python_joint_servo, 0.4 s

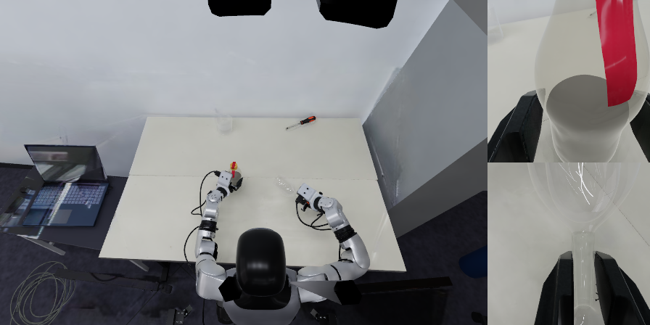R joints -37 -63 18 -7 32 45 42, 352 -165 106, 54 51 -67, 79 -58 20, 13. L joints -44 21 -4 20 -14 27 -22, 456 101 92, 85 -46 -26, -48 -88 1, 58. Camera -129 32 1043, 57 3 -82, 3 -100 -2
right.servo_j([-0.646, -1.094, 0.319, -0.123, 0.561, 0.785, 0.729])
right.gripper.move(0.013)
left.servo_j([-0.760, 0.373, -0.075, 0.357, -0.242, 0.475, -0.383])
left.gripper.move(0.058)

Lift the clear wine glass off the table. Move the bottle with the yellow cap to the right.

right.servo_j([-0.636, -1.095, 0.312, -0.130, 0.576, 0.781, 0.727])
right.gripper.move(0.000)
left.servo_j([-0.761, 0.373, -0.075, 0.354, -0.243, 0.475, -0.383])
left.gripper.move(0.017)
